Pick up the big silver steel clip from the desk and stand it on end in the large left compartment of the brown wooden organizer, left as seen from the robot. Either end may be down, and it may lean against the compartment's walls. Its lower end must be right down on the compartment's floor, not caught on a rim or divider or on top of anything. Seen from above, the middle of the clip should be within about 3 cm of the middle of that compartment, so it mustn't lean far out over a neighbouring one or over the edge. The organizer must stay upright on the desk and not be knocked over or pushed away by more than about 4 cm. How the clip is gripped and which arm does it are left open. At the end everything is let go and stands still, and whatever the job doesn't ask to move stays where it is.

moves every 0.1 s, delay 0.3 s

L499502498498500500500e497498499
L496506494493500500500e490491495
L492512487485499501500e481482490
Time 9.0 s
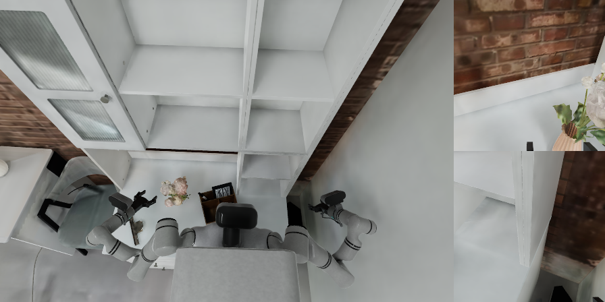C558 R610792357482582554593497536064e607761279 L402791364536557574590499457065e410772283

L487517479478497502500e474472486
L482522469473495503500e471464484
L477524458469493504500e471457483
L473524449467490506500e473452484
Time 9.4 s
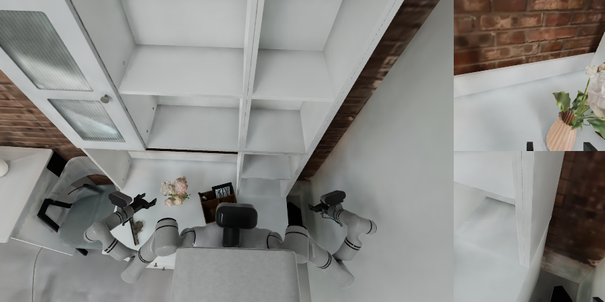C558 R610792357482582554593497536064e607761279 L401795360536567565591491459065e406768281

L470521444467488508500e477450487
L470516441469488509500e482452490
L472510445474489509500e487457494
L478505455480491507500e492466496
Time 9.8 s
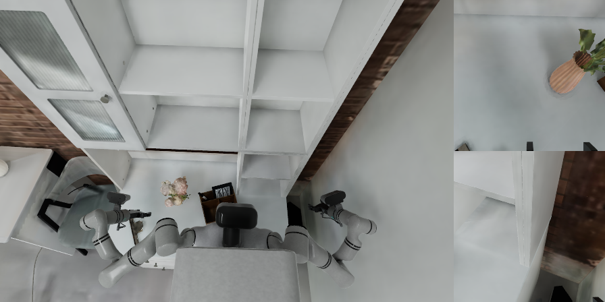C558 R610792357482582554593497536064e607761279 L393805342527591532595479479065e395751275

L486501472488495505500e495479499
L493499489495498502500e498491500
L498500498
hold
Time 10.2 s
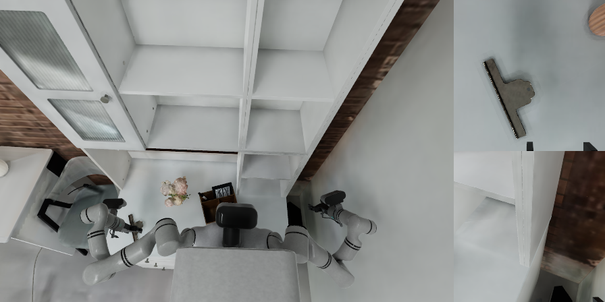C558 R610792357482582554593497536064e607761279 L384810322515599502599485500065e390736272

hold
hold
L497506501500497501500e501502499
L491524502500489503500e502508499
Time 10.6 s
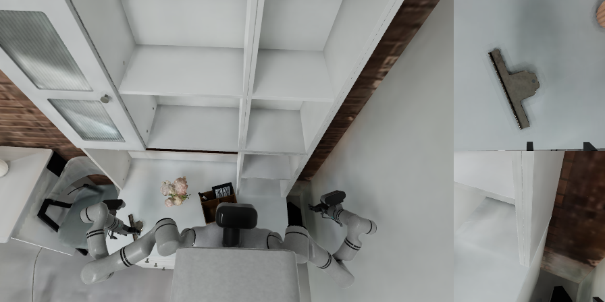C558 R610792357482582554593497536064e607761279 L383810320515599499599485501065e390734272

L485545503499481506500e504516499
L483558501499478507500e506521500
L486559501500480508500e506521501
L491550500500485507500e506518501
L496531501501493504500e504513502
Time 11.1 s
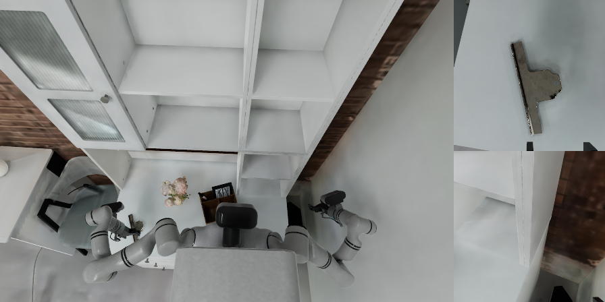C558 R610792357482582554593497536064e607761279 L378823320508600500597492522065e391738272

L499512502501497502500e502506501
L500503501
hold
hold
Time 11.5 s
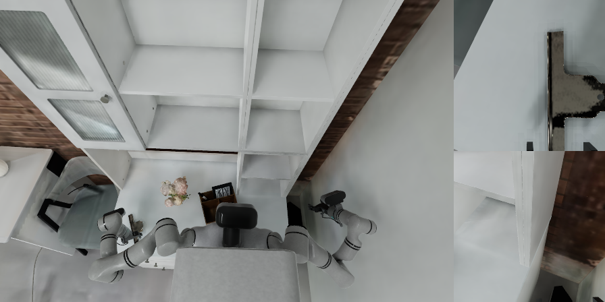C558 R610792357482582554593497536064e607761279 L375840320500600500592500540065e393744272

hold
L502505500500500500485
L503509499500500500485
L503511499500500499490
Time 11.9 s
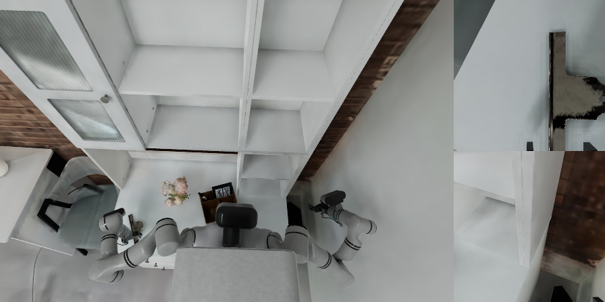C558 R610792357482582554593497536064e607761279 L375840320500600500592500540065e393745272

L502510500
L503508500
L502505500
L501505500500500500491
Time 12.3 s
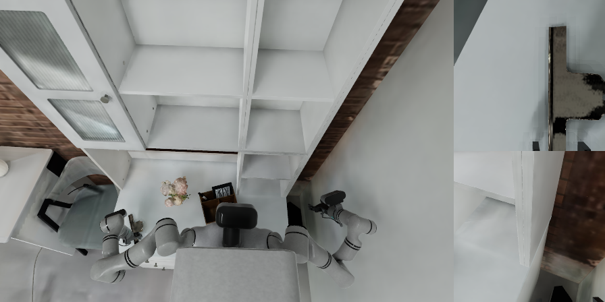C558 R610792357482582554593497536064e607761279 L375843319500600500592500540051e394746272

L500506500500500500491
L501505501500500500494
L500502501500500500460
L500501501500500500460
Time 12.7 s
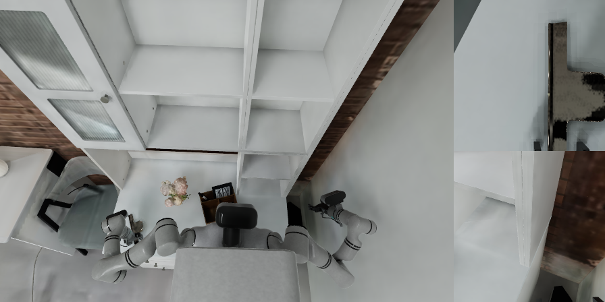C558 R610792357482582554593497536064e607761279 L376846319500600500592500540046e394747273

L500500500500500500471
L500500500500500500473
L500500500500500500473
L500500500500500500473
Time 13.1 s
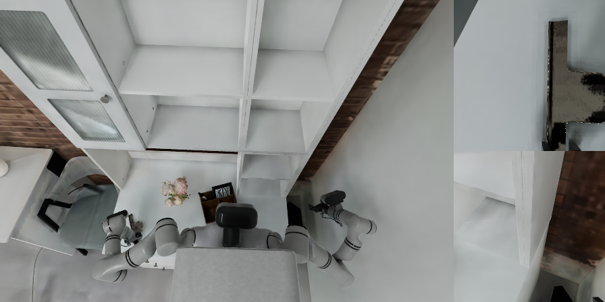C558 R610792357482582554593497536064e607761279 L376847319500600500592500540028e394748273

L500494500
L500488500
L498485499
L498486498
L499491499
L499497500
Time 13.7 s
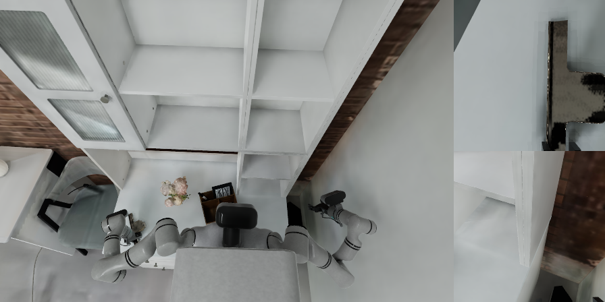C558 R610792357482582554593497536064e607761279 L376844320500600500592500540028e394747272

L500499499
hold
L502498501500499500490e500499499
L507496503501496498490e499496499
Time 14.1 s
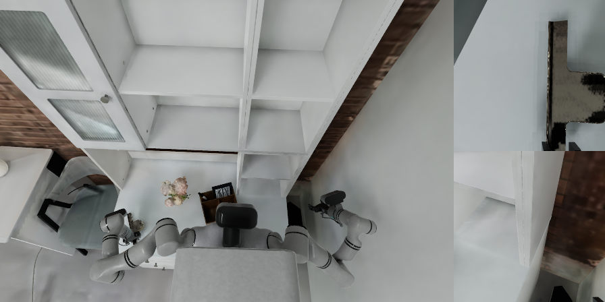C558 R610792357482582554593497536064e607761279 L376841319500600500592500540028e393745272

L515494505502494495490e497492499
L523491506502491492490e496489499
L531487508502488490490e495486499
L538483508501486488490e495483499
L544479507499484486490e495481499
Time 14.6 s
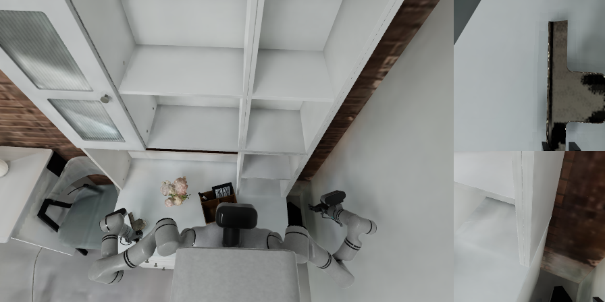C558 R610792357482582554593497536064e607761279 L381839321506600502588494546028e393743271

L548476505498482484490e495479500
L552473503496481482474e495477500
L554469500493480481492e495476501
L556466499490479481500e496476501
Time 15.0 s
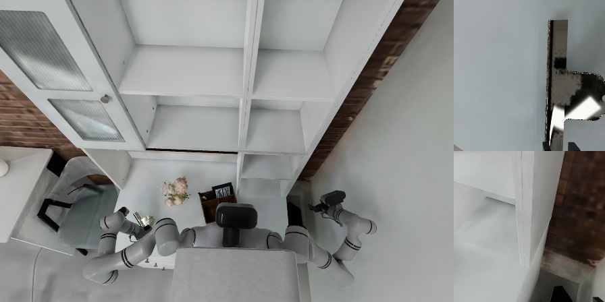C558 R610792357482582554593497536064e607761279 L399832325524597506572478566017e391736271

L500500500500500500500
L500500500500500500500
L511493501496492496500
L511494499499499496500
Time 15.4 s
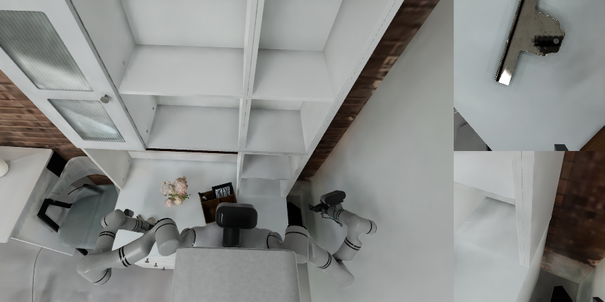C558 R610792357482582554593497536064e607761279 L418821326544589508547470583000e389728271

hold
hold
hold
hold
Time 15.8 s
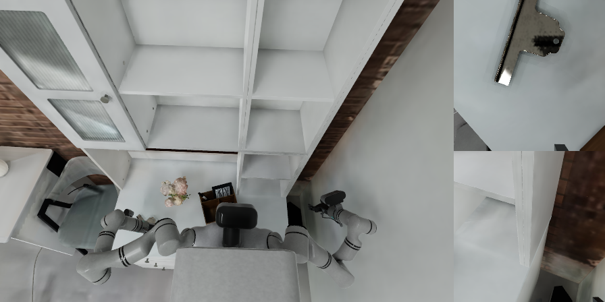C558 R610792357482582554593497536064e607761279 L419821326546589508544470584000e389728272

L495502500500502504540
L489505500500504508540
L486507500500505509540
L487507500500505508537
L487507501500505508524
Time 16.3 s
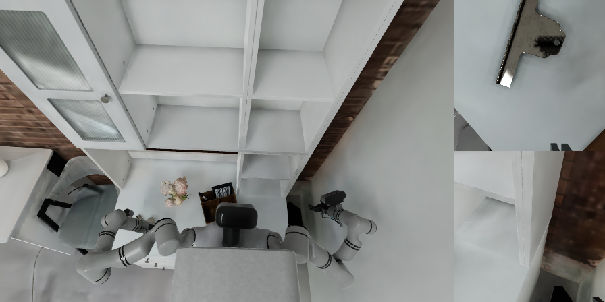C558 R610792357482582554593497536064e607761279 L418821326543590507547471584017e389727272

L487508501500505508512
L487509501500505508500
L488509501500504508500
L491506501501503506500
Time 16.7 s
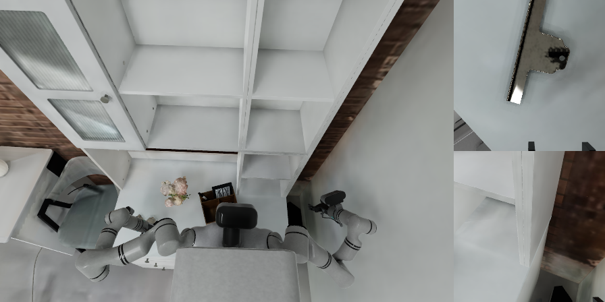C558 R610792357482582554593497536064e607761279 L413824326532595504555478580062e387726274

L492506501501504505500
L490509500500504506500
L490510502500504506500
L492509502500503505500
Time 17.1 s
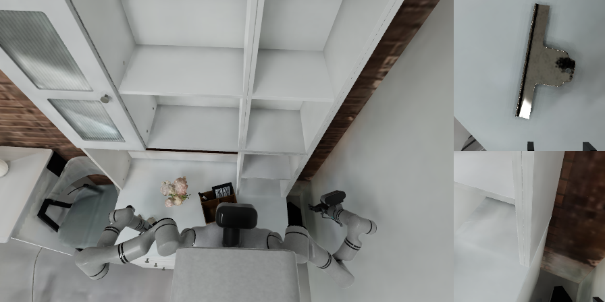C558 R610792357482582554593497536064e607761279 L408828326523597502561484577063e387726276

L493508502501503505500
L494508501501503505500
L497505501500502503500
L497504502500501502500
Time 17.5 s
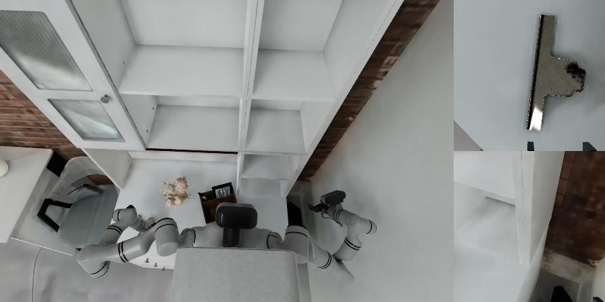C558 R610792357482582554593497536064e607761279 L404831325515599501566489574063e386728278

L496505501500502502500
L495506500500502503500
L496506501500501503500
L497505501500501502500
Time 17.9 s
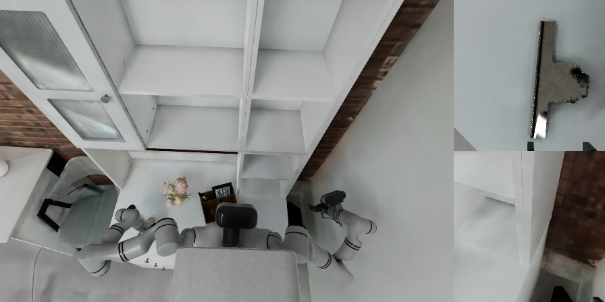C558 R610792357482582554593497536064e607761279 L402834326510599500569493572063e386730279

L497504500500502502500
L497504500
L498504500500501502500
L497504500501501502500
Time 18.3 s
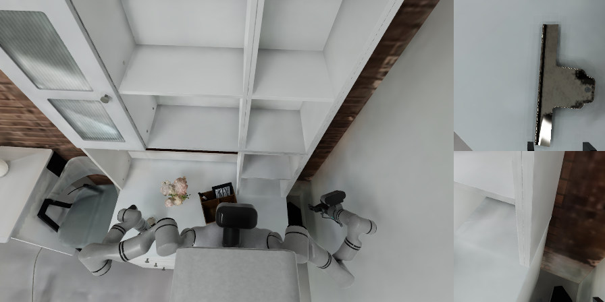C558 R610792357482582554593497536064e607761279 L401836326507600500570495571063e386731279

L498504500500502502500
L497504500
L498504501500501502500
L497504500
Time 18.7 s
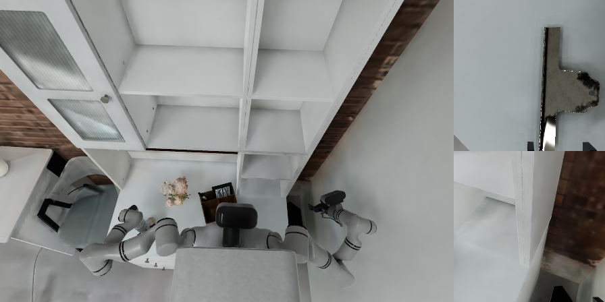C558 R610792357482582554593497536064e607761279 L399838325504600500572498570063e386732279

L498504500500502502500
L496504501
L499503501
hold
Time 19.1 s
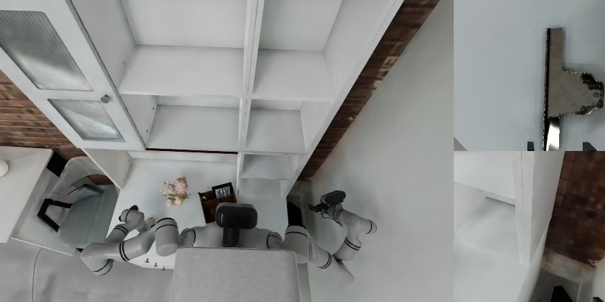C558 R610792357482582554593497536064e607761279 L398839325501600500573500568063e386734280

hold
hold
hold
L499505500501501501487
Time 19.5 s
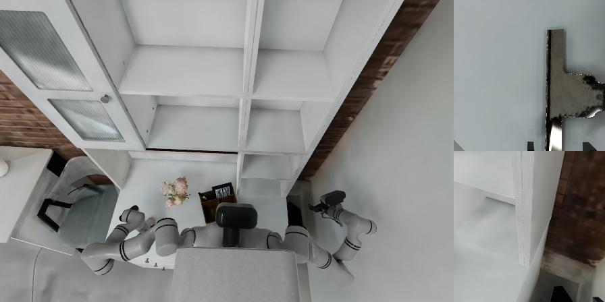C558 R610792357482582554593497536064e607761279 L398840326501600500573500568063e386734280

L499509500501501501487
L500511499500500500491
L500510499
L501508500
L501505500
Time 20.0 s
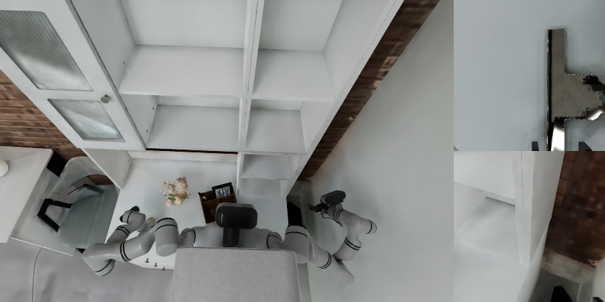C558 R610792357482582554593497536064e607761279 L397842325499600500574500567052e387736280

L500505501500500500490
L500506501500500500490
L501504501500500500493
L501501501500500500460
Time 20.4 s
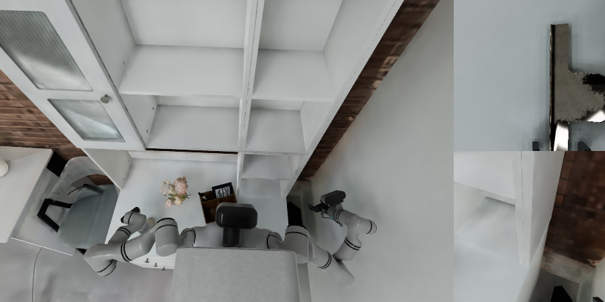C558 R610792357482582554593497536064e607761279 L397845325500600500574500568050e387738280

L500500500500500500460
L500500499500500500471
L500500499500500500473
L499500499500500500473
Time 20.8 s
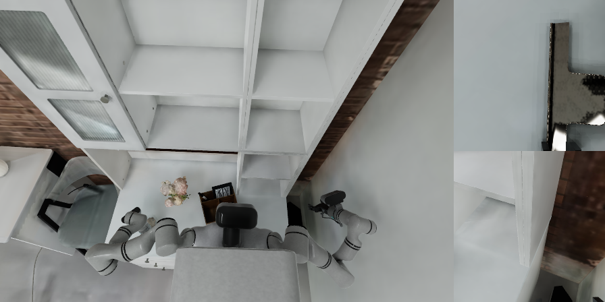C558 R610792357482582554593497536064e607761279 L398847325500600500574500567029e387739280

L499500499500500500473
L500494500
L500488500
L499485501
L498486499
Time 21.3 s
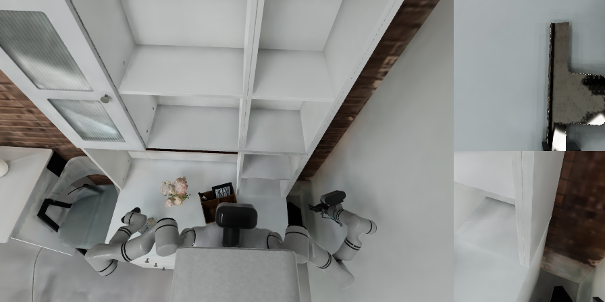C558 R610792357482582554593497536064e607761279 L398846325500600500574500567028e387738280

L499492499
L499497500
hold
hold
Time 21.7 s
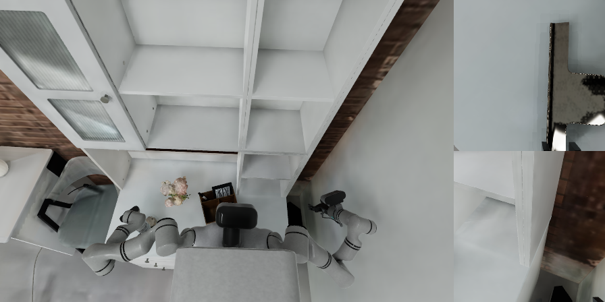C558 R610792357482582554593497536064e607761279 L398841325500600500574500567028e387735280

hold
L501499501500499499490e500499500
L505496499500496497490e499497499
L510492498499492495490e499493499
L517487496498489493490e499491499
L523482496498487491490e499488498
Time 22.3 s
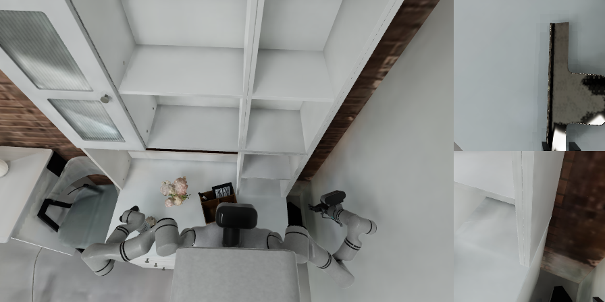C558 R610792357482582554593497536064e607761279 L398840325501600500573499569028e386734280

L527479495497484489490e499485497
L531475496496483488490e499484498
L535470498495482486490e499482499
L538466498494482485490e499481499
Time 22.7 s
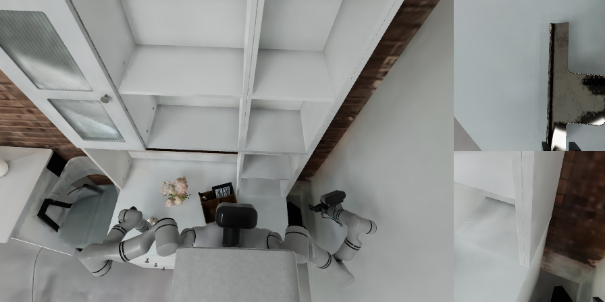C558 R610792357482582554593497536064e607761279 L408833324515599499556492582028e386729279

L539463499494483485490e500480499
L542460500493484485490e500480499
L541458500492485485490e501481500
L540458500493487485490e501482500
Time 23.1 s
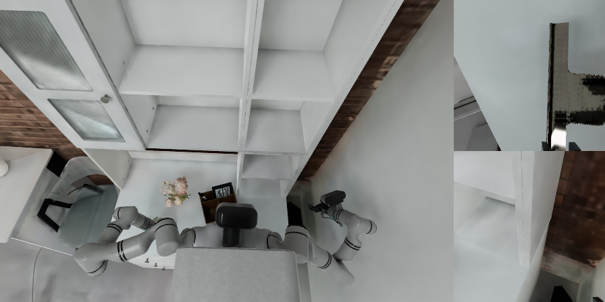C558 R610792357482582554593497536064e607761279 L424819325536593499531489594028e386722278

L537460500492488486490e502483500
L534462499492489487490e502484501
L529466500493492489490e502486501
L524471499494493491490e502489501
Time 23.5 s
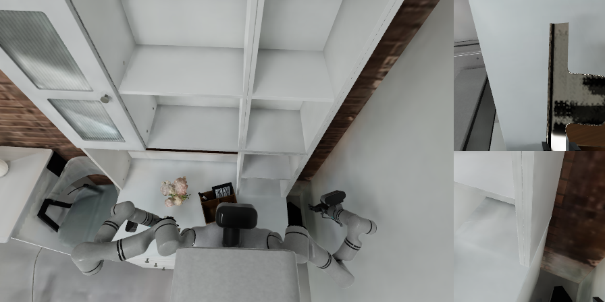C558 R610792357482582554593497536064e607761279 L439804326553585499511494599028e386716278

L518478500496495493490e501492500
L510487499497497496490e501495500
L504495500e500498501
L502499500
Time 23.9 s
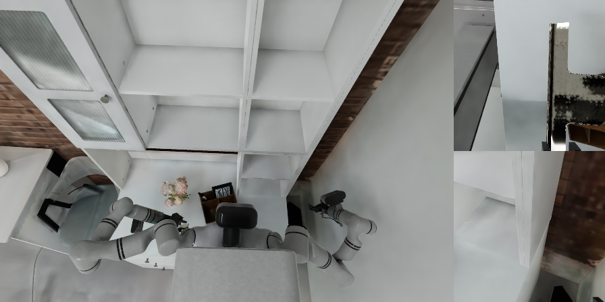C558 R610792357482582554593497536064e607761279 L451790326566575499498503600028e387711279

hold
hold
hold
L503499501501499498490e500503498
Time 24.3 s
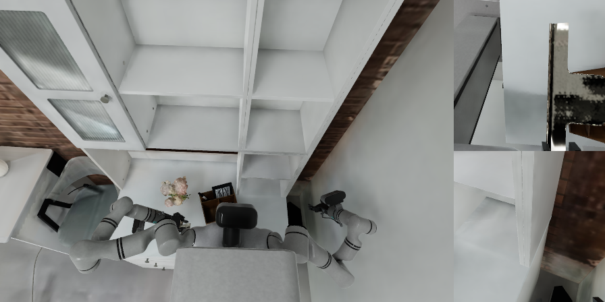C558 R610792357482582554593497536064e607761279 L451789326567574498498504600028e387710279

L512498504502497493490e500509494
L523496508504494486490e501518489
L530493514506490480490e503526483
L534490520507485477490e507532479
L535488525508482475490e511536476
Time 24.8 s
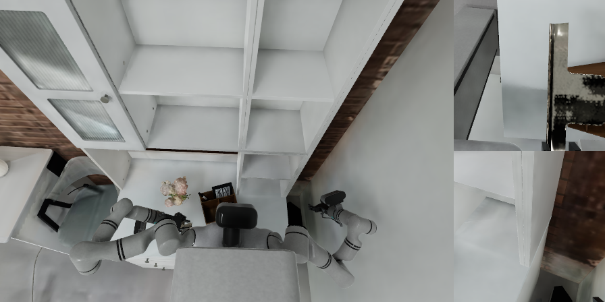C558 R610792357482582554593497536064e607761279 L455788327572569502496502600028e387713277

L532488529508480475490e515539475
L528489532508478477490e520541475
L525490532507477479490e524540476
L521492530504477480490e527537478
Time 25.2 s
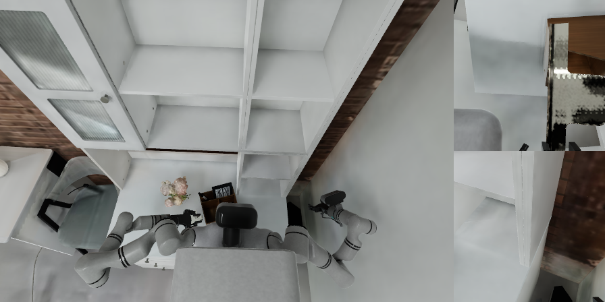C558 R610792357482582554593497536064e607761279 L470784337588537529471494596028e392727268

L519495527503479483490e528534482
L517497522501482486490e527529485
L515498518500485489490e525524489
L512499513500489492490e520518492
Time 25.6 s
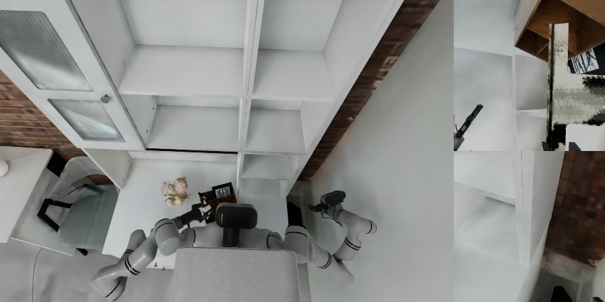C558 R610792357482582554593497536064e607761279 L479782348581511558442498582028e401742260

L507499508499494495490e512511496
L502499504500498498490e505504499
hold
hold
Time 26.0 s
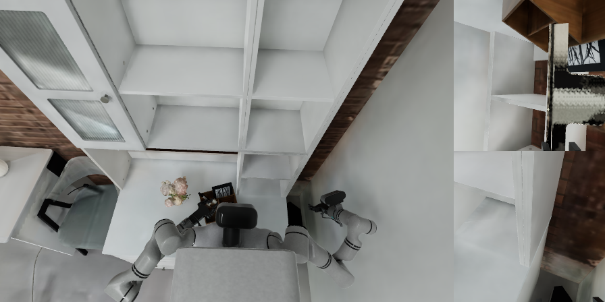C558 R610792357482582554593497536064e607761279 L484782353572502569431504572028e408749256

hold
hold
hold
hold
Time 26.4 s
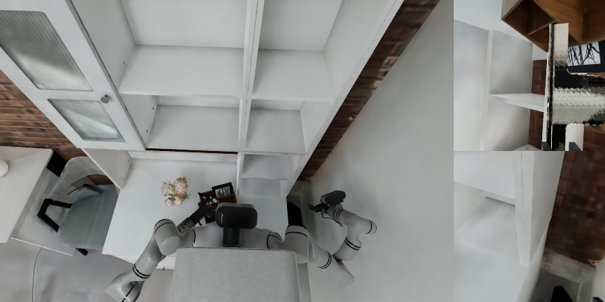C558 R610792357482582554593497536064e607761279 L484782354572502570430505572028e409750256

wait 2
L500506499
L500512498
L501514498
L502513497
L502513497
